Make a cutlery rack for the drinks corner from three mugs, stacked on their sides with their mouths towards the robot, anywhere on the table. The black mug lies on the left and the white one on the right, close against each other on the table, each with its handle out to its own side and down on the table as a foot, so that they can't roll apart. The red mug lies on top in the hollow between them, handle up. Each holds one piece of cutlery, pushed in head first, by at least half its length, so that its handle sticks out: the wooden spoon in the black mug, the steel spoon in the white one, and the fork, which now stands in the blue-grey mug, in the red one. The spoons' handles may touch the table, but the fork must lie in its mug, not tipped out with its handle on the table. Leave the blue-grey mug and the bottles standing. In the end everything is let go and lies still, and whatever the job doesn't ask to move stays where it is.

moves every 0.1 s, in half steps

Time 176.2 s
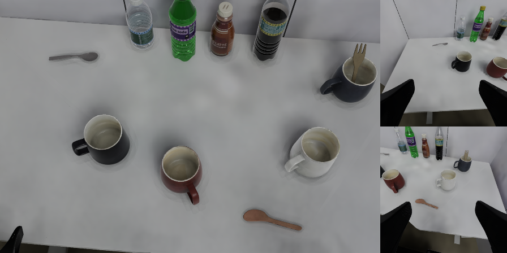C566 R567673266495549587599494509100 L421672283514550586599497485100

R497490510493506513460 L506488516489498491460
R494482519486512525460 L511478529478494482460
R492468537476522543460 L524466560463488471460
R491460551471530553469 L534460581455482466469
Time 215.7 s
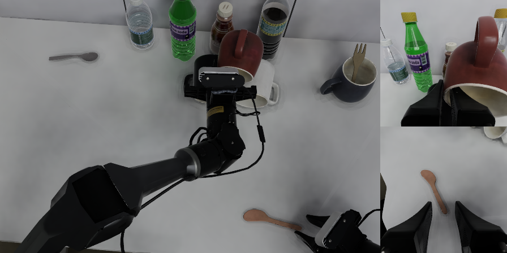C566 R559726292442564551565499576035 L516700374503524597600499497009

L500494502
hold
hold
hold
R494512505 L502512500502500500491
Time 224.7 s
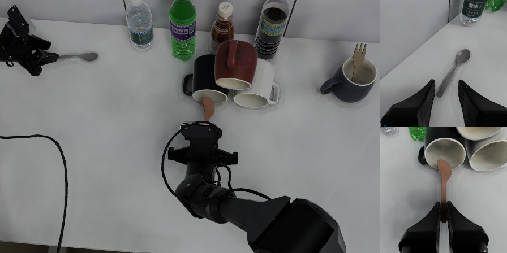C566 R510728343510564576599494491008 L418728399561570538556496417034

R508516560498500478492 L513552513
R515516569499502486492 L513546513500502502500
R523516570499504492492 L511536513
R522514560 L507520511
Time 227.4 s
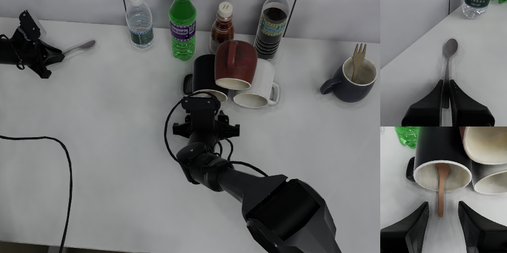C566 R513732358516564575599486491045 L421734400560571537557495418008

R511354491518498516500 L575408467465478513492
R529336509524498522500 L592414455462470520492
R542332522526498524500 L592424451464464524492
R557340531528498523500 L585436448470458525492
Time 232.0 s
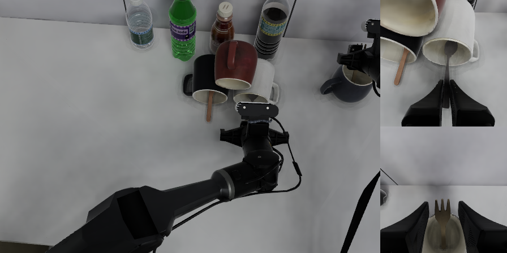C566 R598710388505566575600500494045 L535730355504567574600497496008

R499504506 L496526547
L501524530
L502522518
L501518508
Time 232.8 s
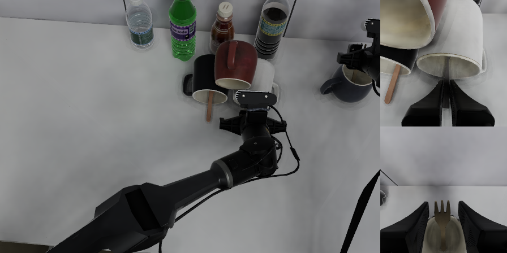C566 R598711389505566575600500494045 L535732361504567574600498496008

L500510496
L500510496
L500508498
L500506498
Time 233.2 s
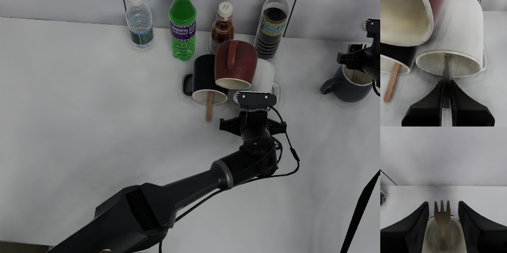C566 R598711389505566575600500494045 L535733361504568573600498496008

hold
hold
hold
L500502500500500500536
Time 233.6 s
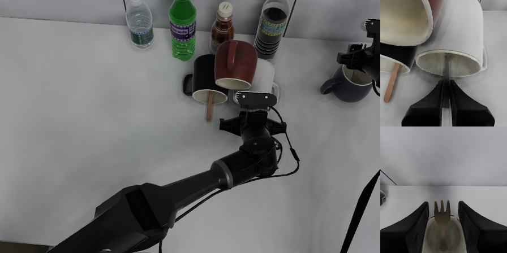C566 R598711389505566575600500494045 L535733361504568573600499496008

L500502500500500500536
L500502500500500500527
L500500500500500500508
hold
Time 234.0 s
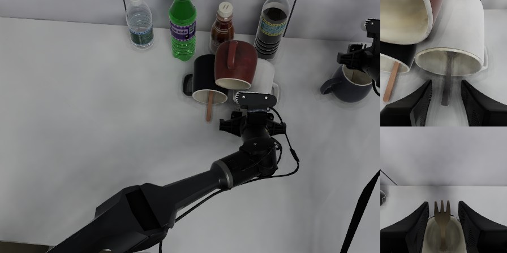C566 R598711389505566575600500494045 L535734361504568573600499496043

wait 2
L501486492
L500472482
L495450472502500500500
L493428467508500497500
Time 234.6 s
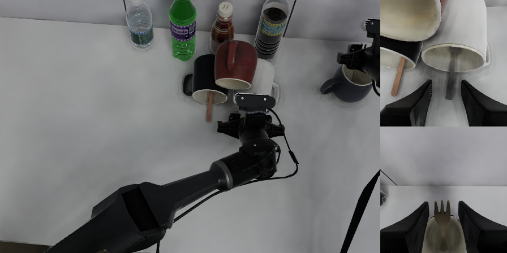C566 R598711389505566575600500494045 L533732358502570572600501497043

L477428486520502496500
L461436508529506493500
L454466527531514491500
L455488534529520489500
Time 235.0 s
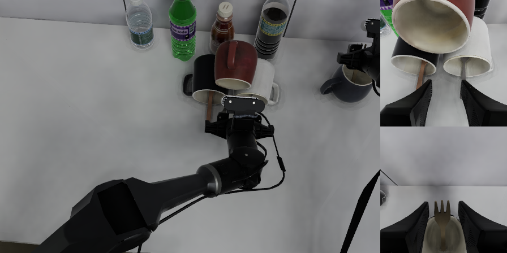C566 R598711389505566575600500494045 L526724357503561579600501495043

L476500543523516492500
L496504547519510492500
L508500543516504494500
L513508535514504497500
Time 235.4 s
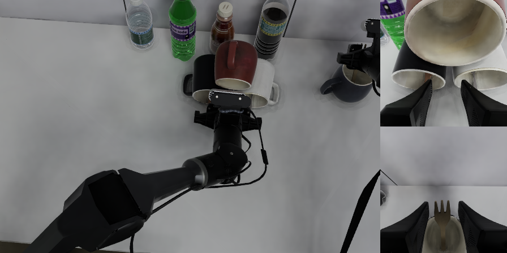C566 R598711389505566575600500494045 L522726365510552585599499489043

L513510531512504497500
L511510533510504497500
L511508531510504497500
L511506529510502497500
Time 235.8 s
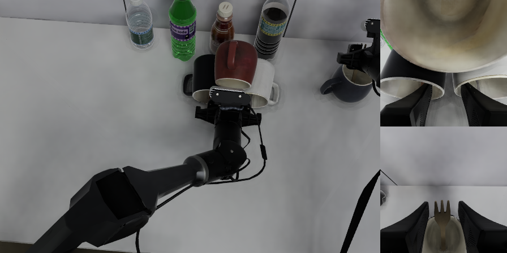C566 R598711389505566575600500494045 L523729370511547587599499488043

L510502517508502497500
L509498509
L506494503
L506492503
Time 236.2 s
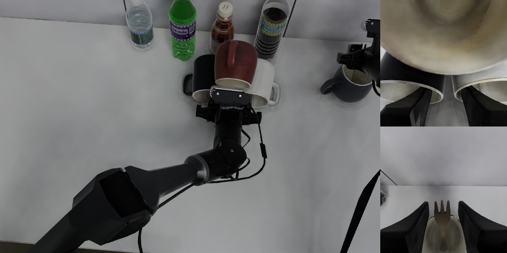C566 R598711389505566575600500494045 L524730371511546588599498488043

L506492503
L506492503
L504494502
hold
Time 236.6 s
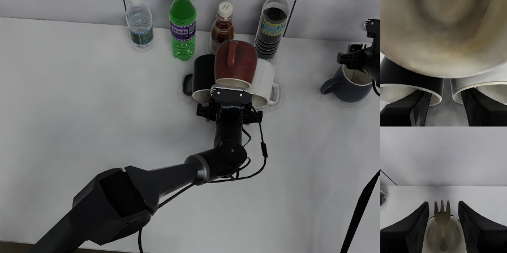C566 R598711389505566575600500494045 L524729372512545589599498488043

hold
hold
hold
L500502500498500500493
L500502500498500500493
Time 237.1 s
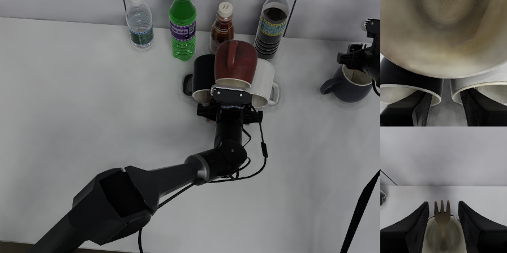C566 R598711389505566575600500494045 L525729372512545589599498487041

L500500500500500500486
L500500500500500500486
L498500500500500500486
L500500498500500500486
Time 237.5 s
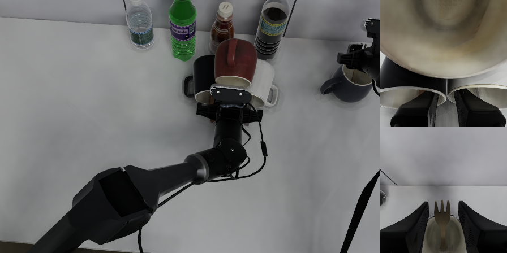C566 R598711389505566575600500494045 L524729372512545589599497487021

L502502498500500500487
L502502498498500500488
L500502498498500500493
L500502498500500500493
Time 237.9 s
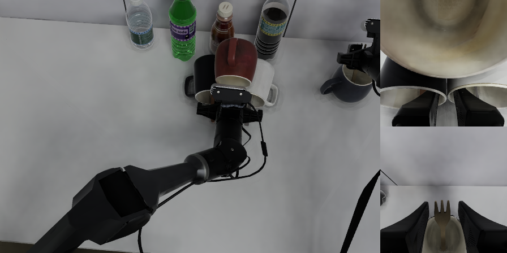C566 R598711389505566575600500494045 L524729372513545589599497487020

L500502498500500500493
hold
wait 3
R500500500500500498460 L500502498500500500516
R500500500500500500460 L500502498500500500516
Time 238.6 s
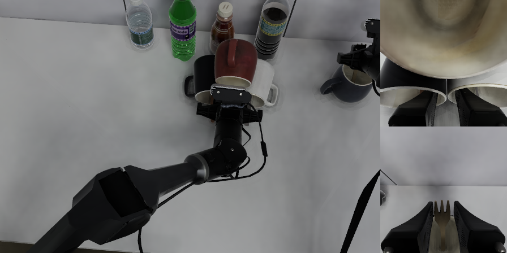C566 R598711389505566575600499494027 L524729372512545589599498487029

R500500500502500500469 L500502498500500500510
R500500500502500500476
R500500500500500500476
R502500498500502500476
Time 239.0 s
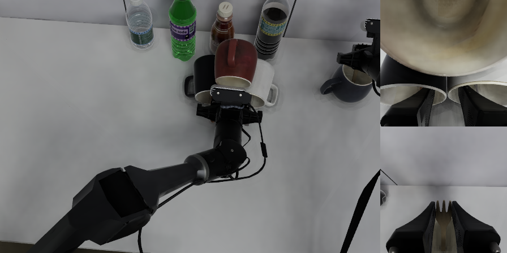C566 R598711389505566575600499494024 L524729372512545588599497487035

R499468508 L499482470492500501500
R496436518502498500490 L496466440486500501500
R491390513500498502490 L498440396485508509500
R486358503498498504490 L499414369488514517500
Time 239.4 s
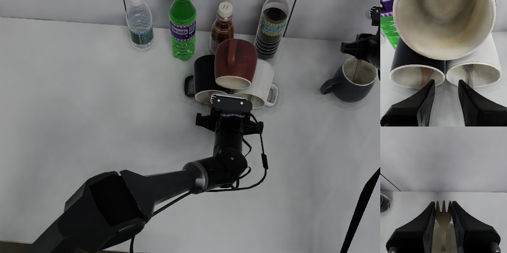C566 R598701391504566575600500494024 L524725360513552584599500485035

R433388476492504519490 L492404356495522529500
R387430457487508533490 L482402355501526536500
R351478438480510544490 L468406358510532543500
R340508427474510547490 L458408359515536547500
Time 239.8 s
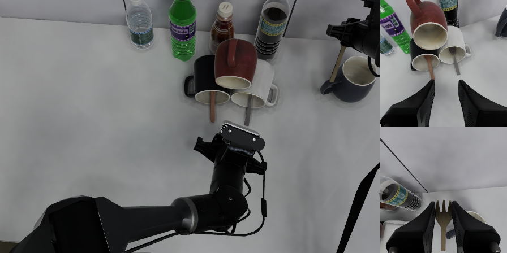C566 R584688387497569573599513491024 L523711339517554582594516470035

R347520416470512547490 L450416374518536544500
R357520409470514545490 L447422389520534542500
R364522401468516543490 L450440420517526532500
R367522392468518541490 L458452444517520527500
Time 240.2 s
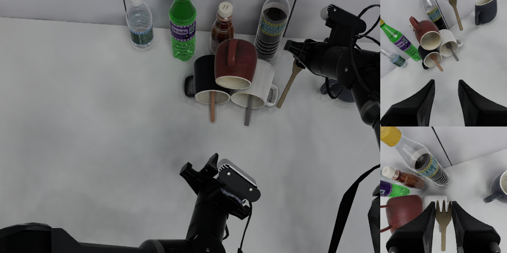C566 R557692371483578560591536478024 L516698317523552582578541452035

R376524383466520539490 L473470472511510515500
R382526377463520538490 L485480491507504507500
R400524381465520532490 L490486503
R415524388466518525490 L492488505
